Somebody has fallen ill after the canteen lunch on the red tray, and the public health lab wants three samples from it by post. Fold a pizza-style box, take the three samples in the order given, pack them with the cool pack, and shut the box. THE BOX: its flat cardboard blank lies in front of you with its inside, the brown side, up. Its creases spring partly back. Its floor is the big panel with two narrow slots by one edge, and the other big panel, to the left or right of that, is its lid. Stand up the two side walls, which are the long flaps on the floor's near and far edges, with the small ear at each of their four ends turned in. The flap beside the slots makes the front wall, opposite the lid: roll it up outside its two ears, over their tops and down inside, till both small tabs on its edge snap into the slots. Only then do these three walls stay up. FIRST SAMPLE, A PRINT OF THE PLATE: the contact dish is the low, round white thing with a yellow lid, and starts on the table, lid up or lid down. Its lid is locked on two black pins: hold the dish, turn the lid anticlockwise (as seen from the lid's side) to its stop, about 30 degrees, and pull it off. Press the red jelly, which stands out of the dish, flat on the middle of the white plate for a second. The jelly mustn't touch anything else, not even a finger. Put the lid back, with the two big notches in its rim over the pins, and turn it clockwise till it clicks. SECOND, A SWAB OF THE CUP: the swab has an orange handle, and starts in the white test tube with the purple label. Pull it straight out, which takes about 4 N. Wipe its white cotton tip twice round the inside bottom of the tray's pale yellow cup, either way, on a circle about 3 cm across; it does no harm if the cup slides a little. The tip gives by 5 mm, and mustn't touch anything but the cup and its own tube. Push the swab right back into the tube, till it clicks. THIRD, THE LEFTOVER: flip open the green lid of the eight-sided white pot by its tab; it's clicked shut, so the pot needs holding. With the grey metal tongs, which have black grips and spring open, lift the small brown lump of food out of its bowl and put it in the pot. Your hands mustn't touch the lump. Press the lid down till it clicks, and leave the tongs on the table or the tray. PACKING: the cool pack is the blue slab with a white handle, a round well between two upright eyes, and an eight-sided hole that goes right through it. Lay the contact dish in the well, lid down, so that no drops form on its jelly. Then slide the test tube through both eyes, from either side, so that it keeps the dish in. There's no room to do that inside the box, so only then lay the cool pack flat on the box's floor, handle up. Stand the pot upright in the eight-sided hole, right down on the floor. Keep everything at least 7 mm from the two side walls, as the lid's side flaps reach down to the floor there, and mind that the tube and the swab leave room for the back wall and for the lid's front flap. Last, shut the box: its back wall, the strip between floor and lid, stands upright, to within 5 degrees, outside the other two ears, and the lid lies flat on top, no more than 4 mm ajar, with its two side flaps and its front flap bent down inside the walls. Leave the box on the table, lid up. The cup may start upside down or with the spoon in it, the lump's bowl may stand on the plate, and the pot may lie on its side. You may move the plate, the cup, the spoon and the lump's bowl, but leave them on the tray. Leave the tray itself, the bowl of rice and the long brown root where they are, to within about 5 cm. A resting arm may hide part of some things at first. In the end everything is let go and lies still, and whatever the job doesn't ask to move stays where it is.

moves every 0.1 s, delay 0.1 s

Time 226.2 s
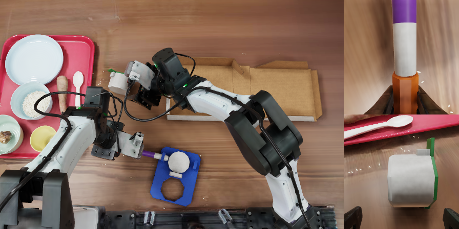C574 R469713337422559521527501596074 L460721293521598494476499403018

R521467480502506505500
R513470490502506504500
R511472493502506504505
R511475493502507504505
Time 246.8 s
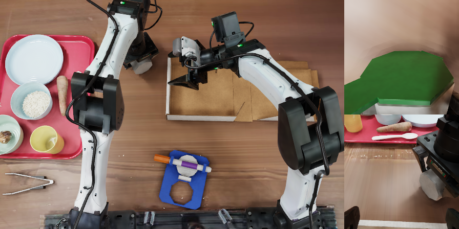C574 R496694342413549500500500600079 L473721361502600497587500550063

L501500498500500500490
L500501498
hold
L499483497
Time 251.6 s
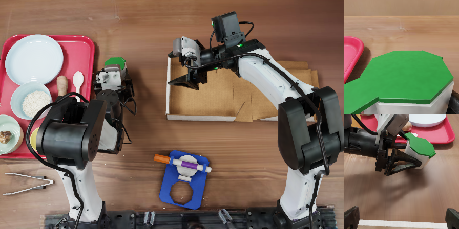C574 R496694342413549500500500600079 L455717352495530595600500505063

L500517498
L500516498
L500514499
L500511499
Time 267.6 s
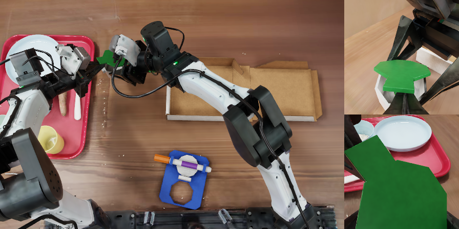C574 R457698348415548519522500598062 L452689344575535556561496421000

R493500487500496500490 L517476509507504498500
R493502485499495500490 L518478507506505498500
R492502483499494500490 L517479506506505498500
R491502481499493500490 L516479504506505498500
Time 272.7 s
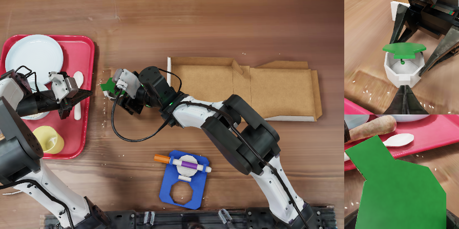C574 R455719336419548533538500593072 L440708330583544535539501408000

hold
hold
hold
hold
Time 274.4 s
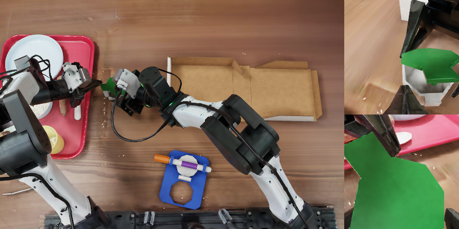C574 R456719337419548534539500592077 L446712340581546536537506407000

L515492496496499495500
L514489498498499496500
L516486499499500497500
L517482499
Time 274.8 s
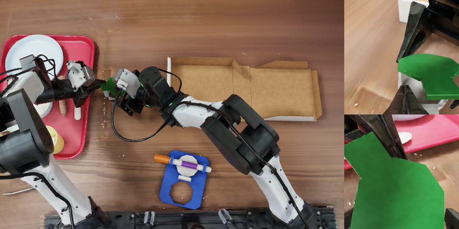C574 R456719337419548534539500592077 L448712340582546535539501408000

L517480500
L516479500
L517481500
L518483499
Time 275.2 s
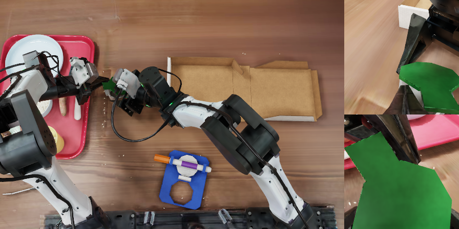C574 R456719337419548534539500592077 L451710342582545535538501408000

L518484499
L518485499
L517486499
L516487498
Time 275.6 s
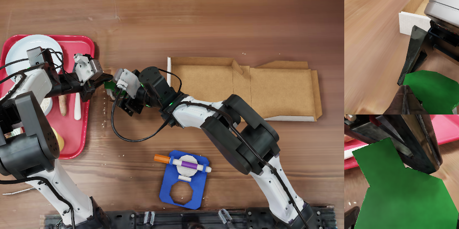C574 R456719337419548534539500592077 L454708343582545535538501408000

L514488497
L512489496
L510489495
L509489495
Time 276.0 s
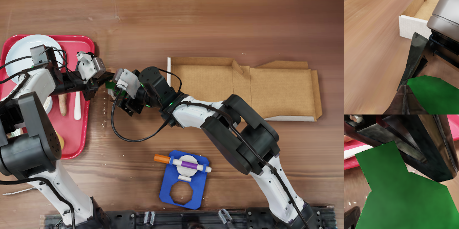C574 R456719337419548534539500592077 L456708344582545535539500408000

L509489495
L509490495
L502489493
L495490492
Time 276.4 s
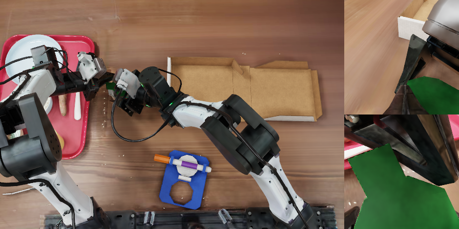C574 R456719337419548534539500592077 L457707343582545535539500408000

L489493492
L490494496503500499500
L489493499505500500500
L490493500504501500500
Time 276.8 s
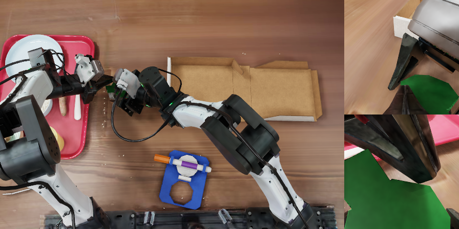C574 R456719337419548534539500592077 L455706340583545533539497408000

L489493499504501500500
L487492502506500500500
L487493503506500500500
L488493502505500500500
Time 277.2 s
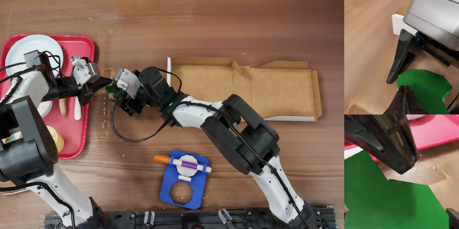C574 R456719337419548534539500592077 L453706339583545533539497408000

L491493503504501500500
L494494505504501500500
L495495506504500500500
L496497505504500500500
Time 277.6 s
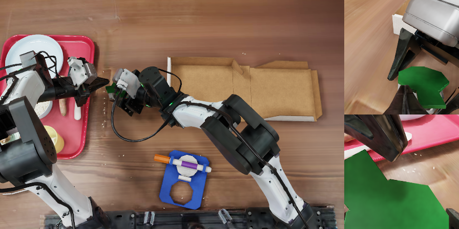C574 R456719337419548534539500592077 L452705338583545533538498408000

L496497504
L496497504
L496497504
L497498503
L499500502
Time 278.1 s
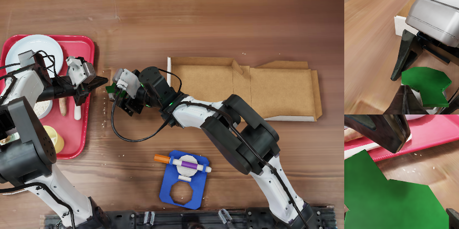C574 R456719337419548534539500592077 L451704339583544535538500408000

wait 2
L500502500
L500502500
L500502500
L500502500
L500502500
hold
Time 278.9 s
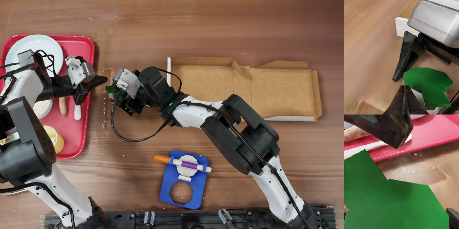C574 R456719337419548534539500592077 L451704339583544535538501408000

hold
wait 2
R504497498500498499500 L494501497499500499500
R509493495500496498500 L488501494
R512490492500494498508 L485502491501499499500
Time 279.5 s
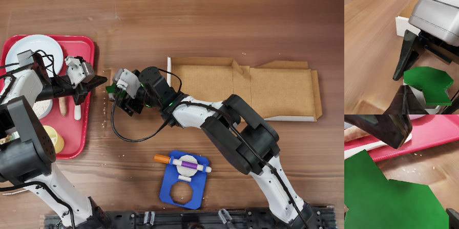C574 R456720337419549534538500592077 L450704339583544535538500408000

R515484491500492498508 L485503490
R511478494501484500511 L489504487502501498500
R506475496503477502508 L492507484
R500476498504471504500 L492508485503501499500
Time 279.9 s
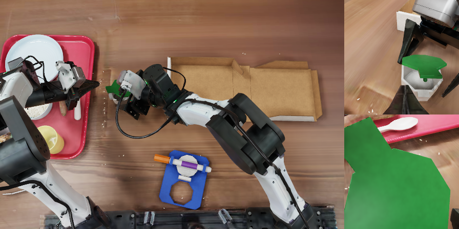C574 R460721335420555525532503595090 L444705336583542536540499408000

R496475499505467505500 L492506485503501499500
R494482496505466505500 L497505486
R496494493504466505500 L501505489
R498499492503467505500 L504504492
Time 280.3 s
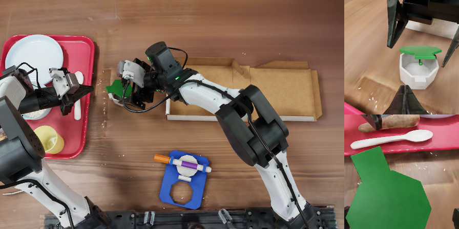C574 R460715337416555503506503600092 L441706333583541537540502408000

R498497493504467506500 L505503492
R497494496505468508500 L505503493
R496494498506468510500 L505503493497500498500
R496497499507476511500 L504504493497500498500
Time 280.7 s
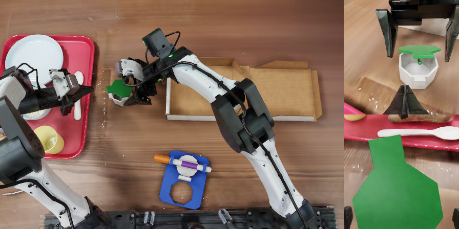C574 R461717335421557476477509597092 L441706333583541537539503408000

R497500500508485512500 L504503495
R499501498505492509492 L502501497
R500500498502495506492 L501501498
R501501498500497505492
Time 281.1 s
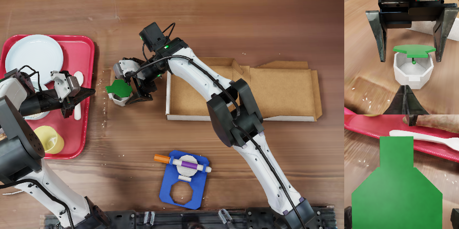C574 R459718335422554468463501593087 L442707331584540536539501408000

R502502498499497504500
R502502497497498503500
R503503496497498502500
R503503496496498502500
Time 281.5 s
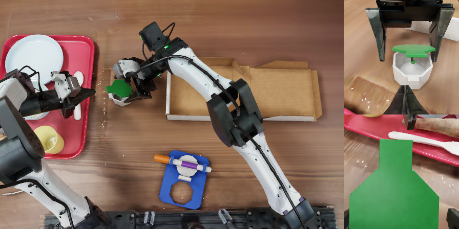C574 R459717336421553469462498592081 L442707331584540536539500408000

R503503496496498502500
R502503497497499502500
hold
hold
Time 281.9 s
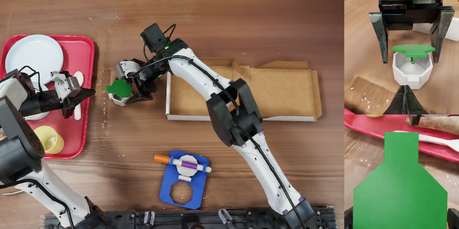C574 R460718335421551466461500592081 L442707331584540536539500408000

hold
hold
hold
hold
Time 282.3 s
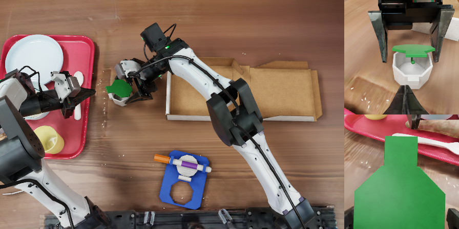C574 R459718335420550466460500592081 L442707331584540536539500408000

hold
hold
R500498501
R500498501
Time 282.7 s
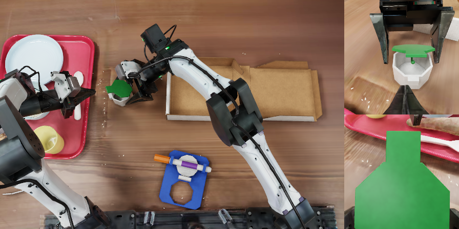C574 R460719335421550466460501592081 L442707331584540536539500408000

R500498501
R500497501 L505502504
R500498501 L511504508500501500500
R500498501501500500471 L515506512
R500498501501500500471 L519506513499502499500
R500498501501500500487 L515505508498501498500
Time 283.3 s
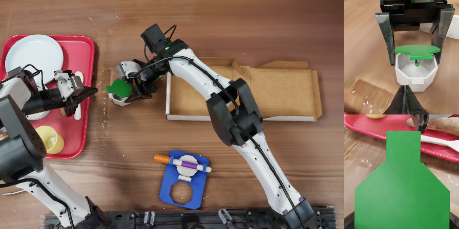C574 R460719335421550466460501592064 L444708333584541536538503408000

R500498501501500500492 L508504504497500498500
R500498501501500500492 L510506505
R500498501500500500492 L516508508
R500498501 L522509509
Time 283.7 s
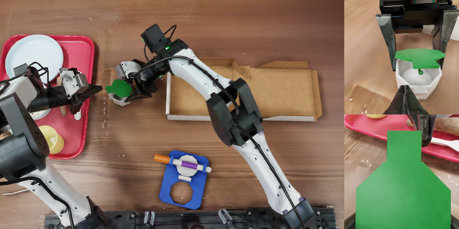C574 R460719335421550466460501592062 L447710335584541536538503408000

R500498501 L524509508497500498500
R500498501 L518501506497500498500
R500498501 L512494504496499498500
R500498501 L508489505
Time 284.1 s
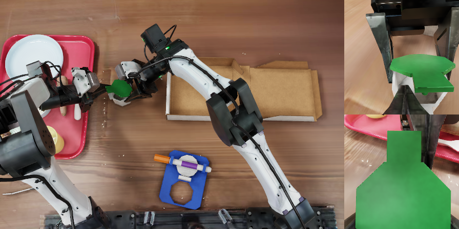C574 R460719335421550466460501592062 L453713337585541535537502407000

R500498501 L508486506
R499498501 L510483507
R499498501 L510480507
R499498501 L510479508503500501500
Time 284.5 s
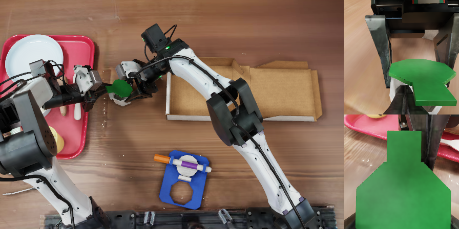C574 R460718335421550465461501592062 L454712337585541534538498408000

L510480508503500501500
L511482508503500501500
L512482507
L512483507
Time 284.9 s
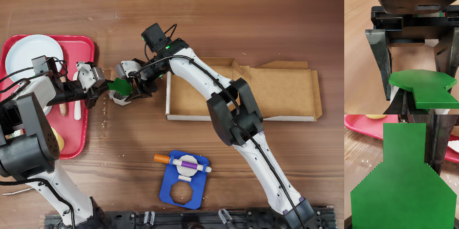C574 R460718335421550466461501592062 L457710339585540534538498407000

L511484507
L510485507
L509486506
L508487505
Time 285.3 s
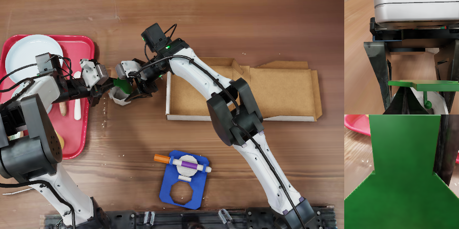C574 R460718335421550466461501592062 L460708340585540534538498407000

L506487505503500502500
L505488505503500502500
L503488505503500502500
L503488505503500502500
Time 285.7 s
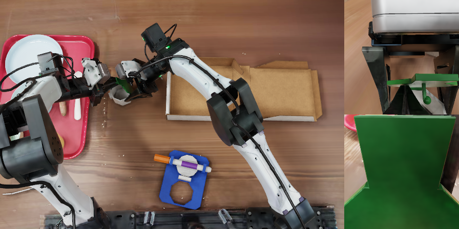C574 R460718335421550466461501592062 L461708340585540534538497408000

L503488505504500502500
L495488501504500502500
L489490498503500502500
L484494496502500502500
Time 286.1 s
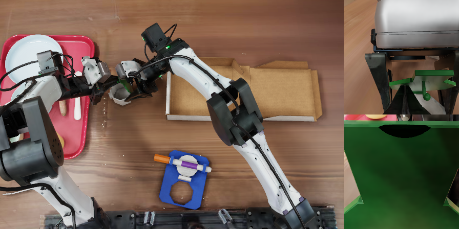C574 R460718335421550466460500592062 L461706340585540534538498407000

L485495500504500502500
L486494504507501503500
L486493505507501503500
L485493505506501502500
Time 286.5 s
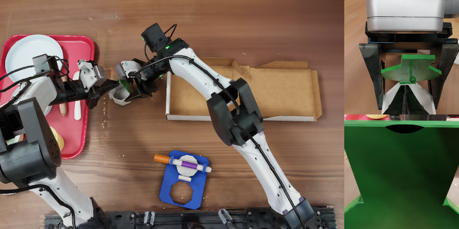C574 R460718335421550466460500592062 L459706337585540533538495408000

L485494505506500502500
L485495505506500502500
L486497504504500502500
L487496505504501502500
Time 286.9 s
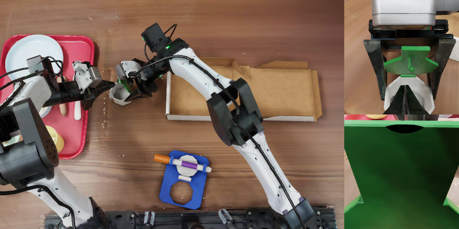C574 R460718335421550466460500592062 L456705336585541533538497408000

L490497507505501502500
L492500507505501502500
L493502506503500501500
L493502506
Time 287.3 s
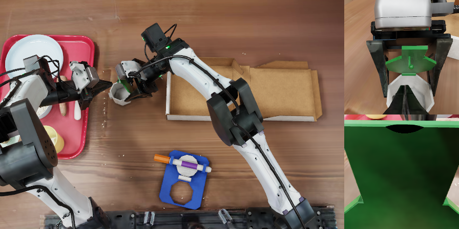C574 R460718335421550466460501592062 L454704336585541533537499407000

L493502506
L495502505
L498502503
L499502501
